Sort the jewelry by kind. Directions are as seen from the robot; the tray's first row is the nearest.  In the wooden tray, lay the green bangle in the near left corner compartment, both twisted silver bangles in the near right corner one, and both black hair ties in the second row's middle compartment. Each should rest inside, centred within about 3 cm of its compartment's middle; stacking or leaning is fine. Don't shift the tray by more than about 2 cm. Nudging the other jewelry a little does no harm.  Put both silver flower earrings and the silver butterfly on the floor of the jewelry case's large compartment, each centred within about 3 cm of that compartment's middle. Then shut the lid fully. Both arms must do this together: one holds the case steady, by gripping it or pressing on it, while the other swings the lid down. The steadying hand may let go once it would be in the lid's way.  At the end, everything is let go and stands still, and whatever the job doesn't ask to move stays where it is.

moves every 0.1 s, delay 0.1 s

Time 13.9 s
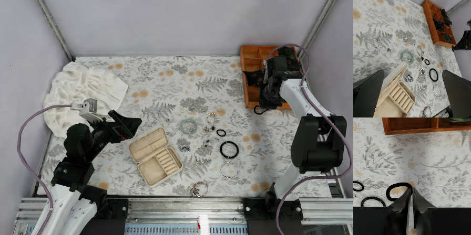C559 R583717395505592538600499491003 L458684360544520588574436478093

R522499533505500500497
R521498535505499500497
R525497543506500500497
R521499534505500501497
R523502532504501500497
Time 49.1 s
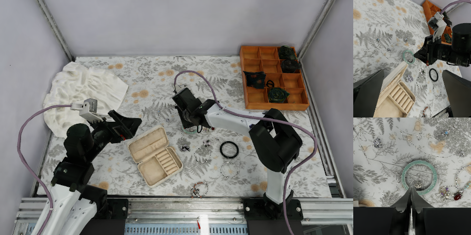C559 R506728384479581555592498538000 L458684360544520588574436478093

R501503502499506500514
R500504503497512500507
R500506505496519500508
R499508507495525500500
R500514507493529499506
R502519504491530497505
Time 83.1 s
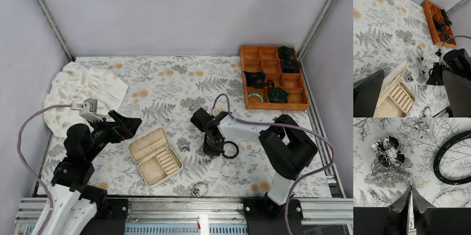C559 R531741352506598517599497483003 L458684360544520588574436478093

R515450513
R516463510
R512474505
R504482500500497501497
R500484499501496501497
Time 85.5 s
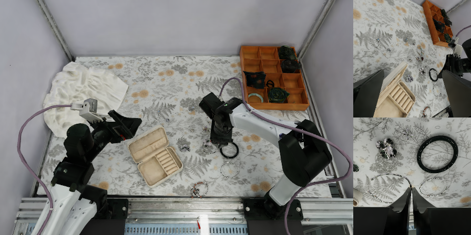C559 R537727357505598519599498485003 L458684360544520588574436478093

R543490522502489496498
R530490515502490497498
R528489516503489497498
R529488518503488497498
R536487523503488496498
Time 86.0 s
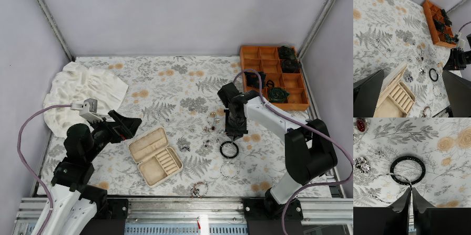C559 R551726364507598519600494492003 L458684360544520588574436478093

R532486522504490497498
R532486523504489497498
R532487522504488497498
R537486526504487497498
R531487523504490497498
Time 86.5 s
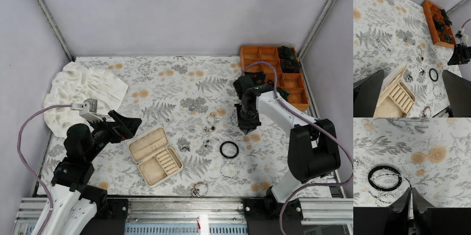C559 R564724371509597521600491502003 L458684360544520588574436478093

R530488524504489497498
R530490524503488497498
R536490527503487497498
R532493524502490497498
R532495524502489497498
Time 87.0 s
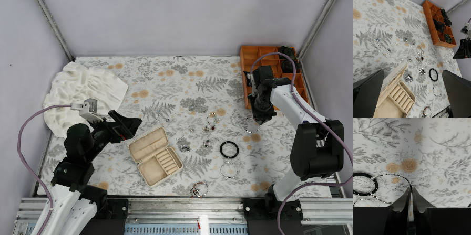C559 R578719379509596525599488510003 L458684360544520588574436478093

R531495525502488496498
R535494529502488496498
R531495525502490497498
R532495525502490497498
R532495525502488497498
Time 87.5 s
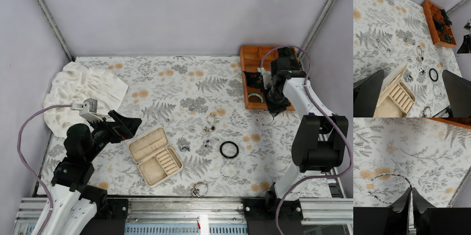C559 R591717386511596527597484519003 L458684360544520588574436478093

R537493529503488497498
R531495525502490497498
R531497524502489497498
R530498526502488497498
R534498530502486496498
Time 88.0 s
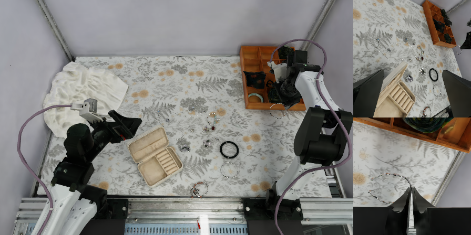C559 R604715395512595531593479529003 L458684360544520588574436478093

R530498526502489497498
R531500526502488496498
R530501528502487496498
R534502533502486496498
R528503528502488497498
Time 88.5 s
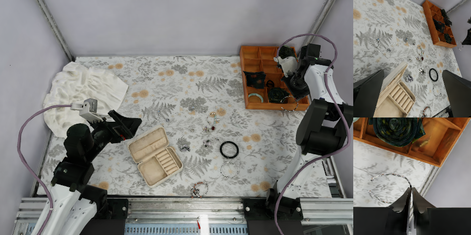C559 R615714403512593534589474539003 L458684360544520588574436478093

R528506528501490497498
R524508528501490498498
R523508532502491498498
R519510527501492499498
R514509517500494500498
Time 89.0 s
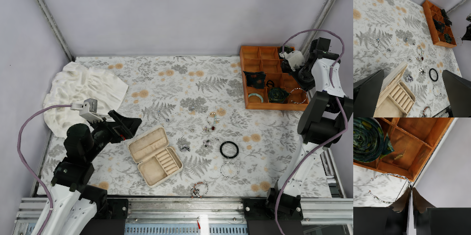C559 R626716414513592537583470547003 L458684360544520588574436478093

R510508515500495500498
R507508514501495500498
R505509515501495500498
R504510513501496501498
R505509514501497501498
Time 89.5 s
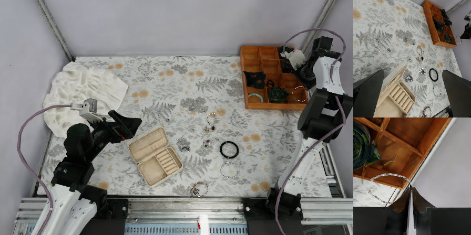C559 R630718418512592537580469551003 L458684360544520588574436478093

R506507514502497501498
R506507513502497500498
R505508511
R504506510
R503504510
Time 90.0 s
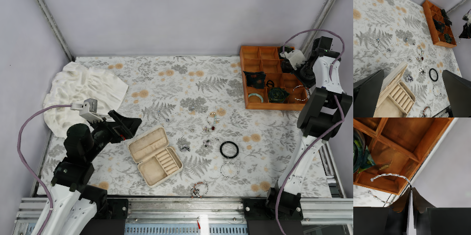C559 R631720421512592537579468553003 L458684360544520588574436478093

R502503508
R502503506
R502503506
R501503505
R501502504
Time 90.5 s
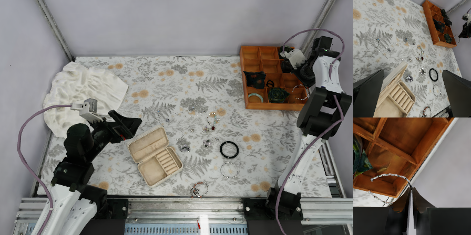C559 R632721422511592538578468553003 L458684360544520588574436478093

R500501503
R500499502
R501499502
R501499502
hold
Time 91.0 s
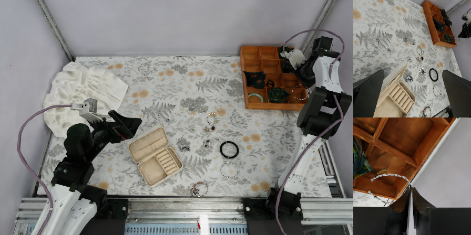C559 R632721423510592538578469554003 L458684360544520588574436478093

hold
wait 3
R503505500
R506510501
R506517501
R504523500
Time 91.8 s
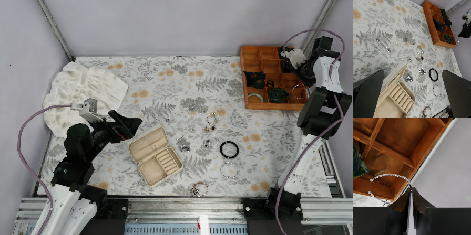C559 R633722424511591540578467553003 L458684360544520588574436478093

R499525499
R494526496
R492526495497499501498
R491525496497499501498
R492523496
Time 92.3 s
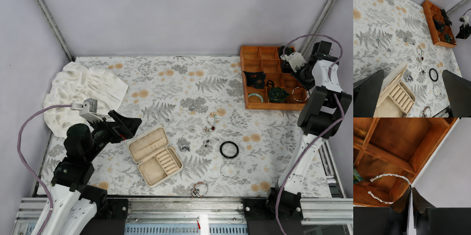C559 R634728424512591540578467552003 L458684360544520588574436478093

R492522496
R492523495
R492520495497500501498
R493522494497500501498
R494523492496500502498
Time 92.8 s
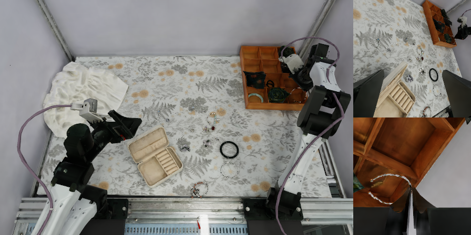C559 R633730425512590542578466552003 L458684360544520588574436478093

R494524492496500501498
R495521492497500501498
R495517492497501501498
R495513493497501501498
R496509494497501501514
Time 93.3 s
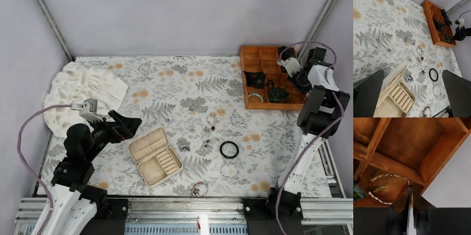C559 R633734424511591541578467553003 L458684360544520588574436478093

R496509494497500501509
R496509494497500501508
R497509494
R498508494
R498506495
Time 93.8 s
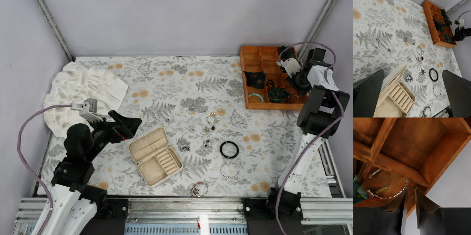C559 R632735424510591540578468553012 L458684360544520588574436478093

R499503497
hold
hold
hold
hold
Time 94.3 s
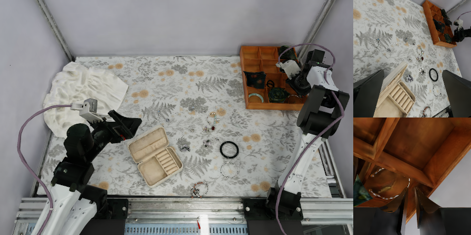C559 R632737423510592539578469554012 L458684360544520588574436478093

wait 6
R500484500
R500468500
R500452500
R501437502
R490446490502506501500
R478463474500512503500
R474478466499514504500
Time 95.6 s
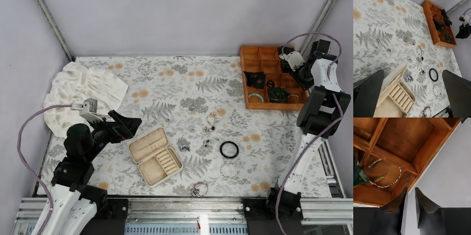C559 R632726423511591539579468552012 L458684360544520588574436478093

R471482464500517504500
R473481467503519503500
R475483468505521503500
R475483470506522503500
R475483473508523502500
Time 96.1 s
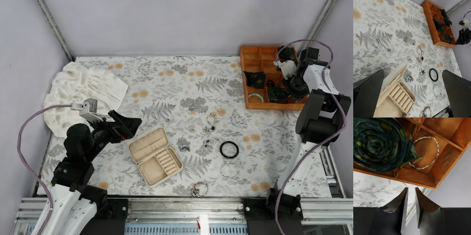C559 R619726408511595530589477540012 L458684360544520588574436478093

R476484475508523502500
R475486473507523502500
R474486474507524502500
R475487473507524502500
R474488472507524503500
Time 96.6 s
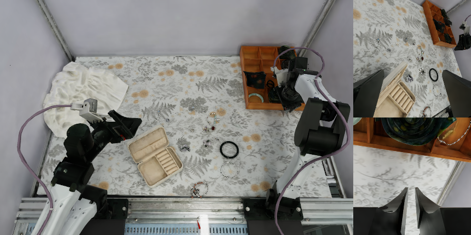C559 R608727395515595527596479518012 L458684360544520588574436478093

R474490471507524503500
R476491472506524503500
R475492472506524503505
R474492471506524503505
R475494470505524503500
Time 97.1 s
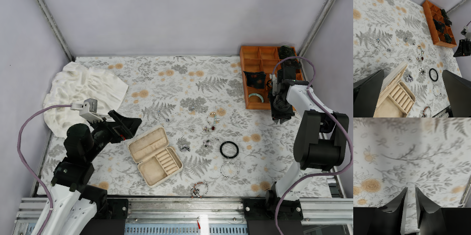C559 R597727382518595524598483495014 L458684360544520588574436478093

R474494469505524503500
R474495468504525503500
R475496466502524503500
R475497463501524503500
R475498462501525503500
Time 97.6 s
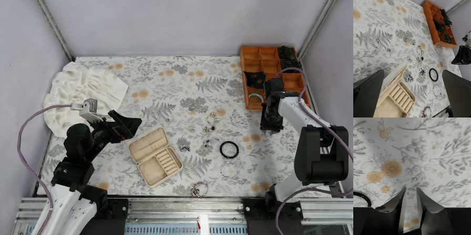C559 R585728371519596523595488472016 L458684360544520588574436478093

R476499461501525503500
R475499460501525503500
R475499461500525502500
R476499462500525502500
R477500461499525502500
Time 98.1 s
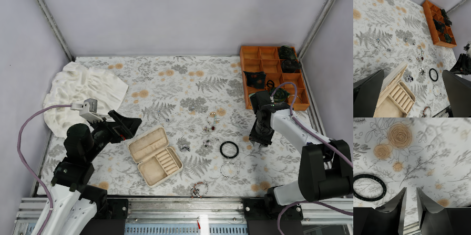C559 R573730357519596519587493451016 L458684360544520588574436478093

R478501459499526502500
R479501460499526502500
R478501460500526502505
R481501463499525502505
R484501466499524501500
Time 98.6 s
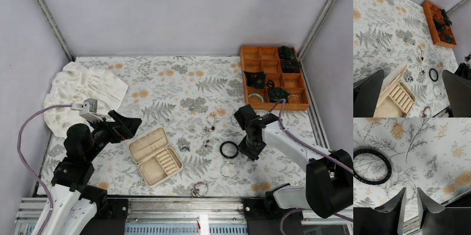C559 R561731345518597516574497433019 L458684360544520588574436478093

R488500471499522501500
R495499479498517500500
R497499481498514500500
R498498482498512500500
R496499480497510500500
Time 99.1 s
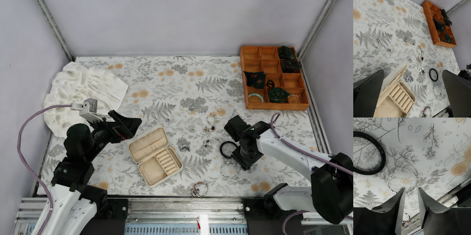C559 R555732338518597514561500421021 L458684360544520588574436478093

R497499481497509500500
R499499483497509500500
R501499483497508500500
R501498483497508499500
R501498484497507499500
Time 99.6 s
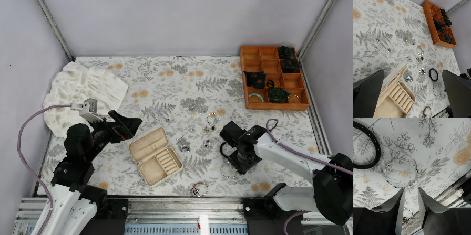C559 R552733334517598513555501417021 L458684360544520588574436478093

R503498486497506499500
R505498488496505498500
R507498490496504498500
R507498490497502498500
R507498491497502498500
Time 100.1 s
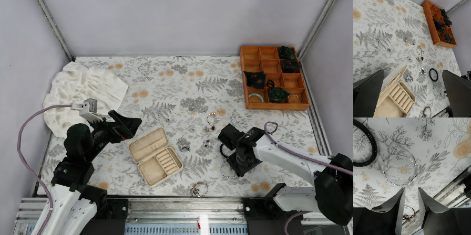C559 R551733333517598512552502414021 L458684360544520588574436478093

R507498491497501498500
R507498492497501498500
R505499493497501498500
R503499496
R501500498
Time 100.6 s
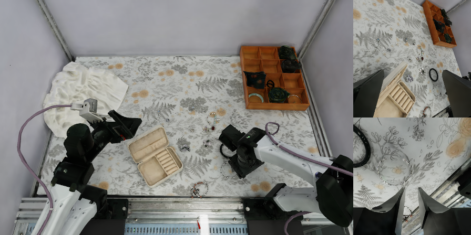C559 R552732331519598510551499414021 L458684360544520588574436478093

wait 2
R499500502
R499500502
R499500502
R499500502
R499500502
R499500502
R499500502
R498509502
R498517503
R498520503
R499522502
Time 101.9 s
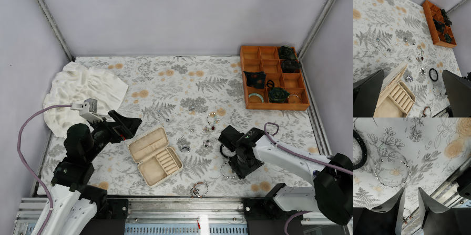C559 R553734330520598508550497414021 L458684360544520588574436478093

R498518504
R497516504
R498512504
R498511503
R499511502
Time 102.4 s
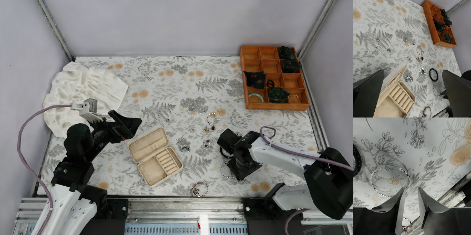C559 R552740331520598508550497414021 L458684360544520588574436478093

R500510500
R500510500
R500510500
R500509500
R501508500
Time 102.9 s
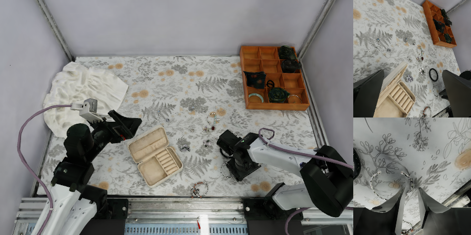C559 R552742331519598509550498414021 L458684360544520588574436478093

R501505500
R501504500
R501504499
R501503499
R501503499
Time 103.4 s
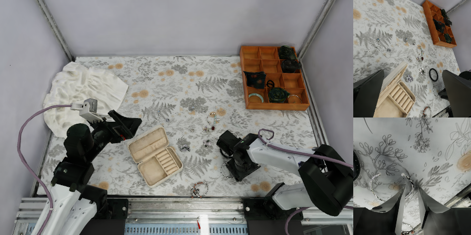C559 R552743331519598509550498414021 L458684360544520588574436478093

R501503499
R502503499
R502503498
R502503498
R502503497
R502503498
R502503498
R503503498500500500479
R502503497500499500479
R502503497499499500486
R503503497
R503503497
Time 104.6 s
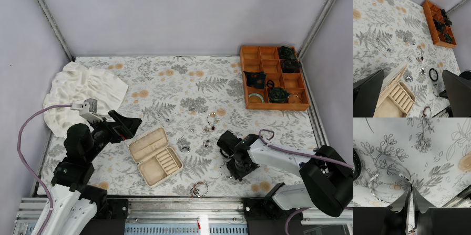C559 R552743332518598510551499414004 L458684360544520587574436478093

R503503497
R503492497
R503480497
R503468499
R503456501
R506452512
R512454518
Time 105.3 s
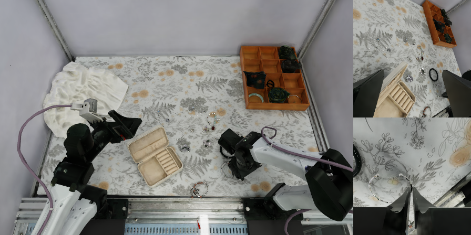C559 R553738331519598509550498414004 L458684360544520587574436478093

R513467512
R509477505499497499496
R502484500500496499496
R499485501501497500496
R498485503502498501496
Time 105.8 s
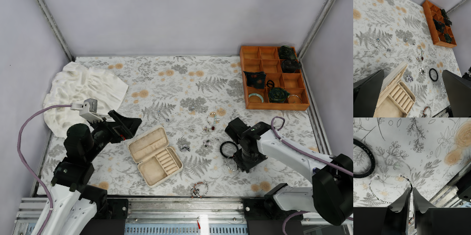C559 R556732334520598507548496413004 L458684360544520587574436478093

R498485504503498501496
R497487505503498501496
R498491503
R500497501
hold
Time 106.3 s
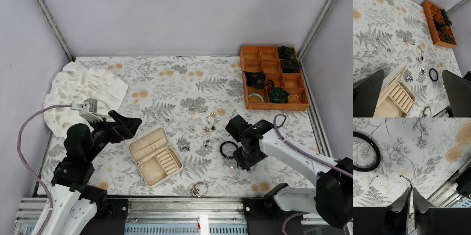C559 R555728335518598509550499413004 L458684360544520587574436478093

hold
hold
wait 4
R508498509501496499496
R515496517500491498496
R524493527500486497496
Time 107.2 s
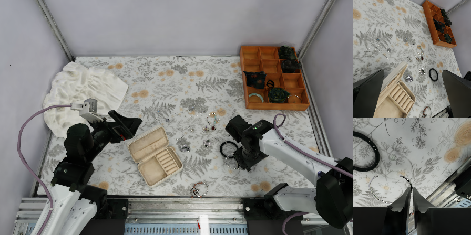C559 R556728335519598509552498415004 L458684360544520587574436478093

R528490536501482496496
R524492533501481496496
R525492534501478495496
R526492535501477495496
R527492537501478496496
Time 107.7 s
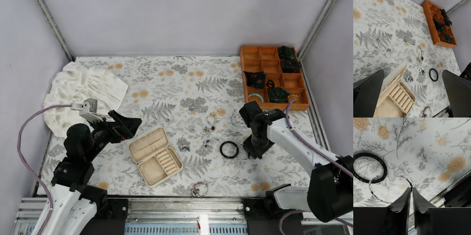C559 R566724345521597511565494424004 L458684360544520587574436478093

R530491540501478495496
R530491540501476495496
R529491539502477495496
R530491540502476495496
R530491541502476495496
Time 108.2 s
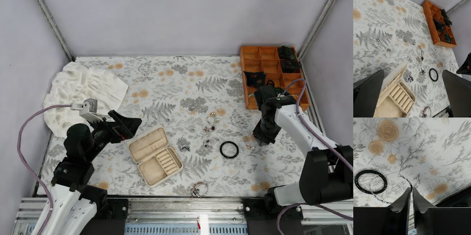C559 R577721357522596514580490441004 L458684360544520587574436478093

R529491542502477496496
R530491543502477496496
R531491543503477496496
R528492541503478497496
R527493542503477497497
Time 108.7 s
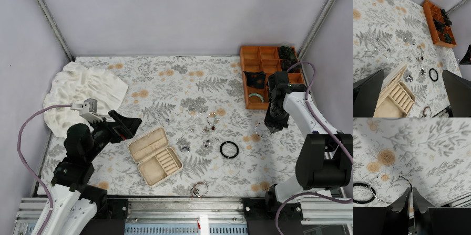C559 R589718369524595519591485462004 L458684360544520587574436478093

R527493544503475497497
R523494540503478498497
R524495542503477498497
R525495543503475498497
R521496538504478499497
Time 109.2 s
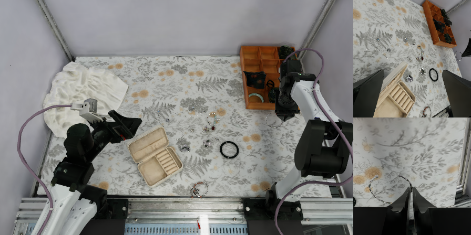C559 R599715381524594523597479485004 L458684360544520587574436478093

R523496540504478499497
R524496541504478499497
R522496541504480499497
R525499543504481499497
R526501542504482500497
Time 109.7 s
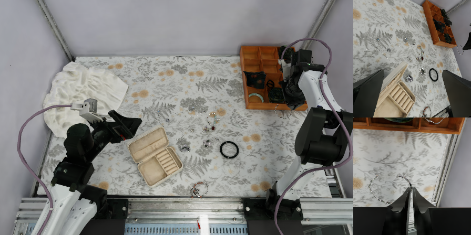C559 R609713392522594528597475508004 L458684360544520587574436478093

R529500546504481500497
R523501538504485500497
R522503537504483500497
R522506536503482500497
R526507542503480500497
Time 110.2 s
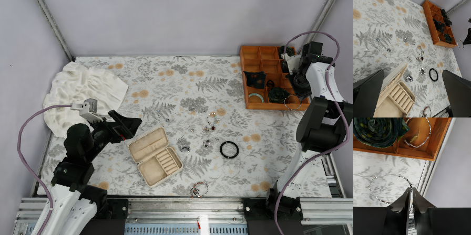C559 R619714404520593531593472524004 L458684360544520587574436478093

R529510543503479499497
R530511540502478499497
R521509532501481500497
R516508529502482501497
R513508526502483501497
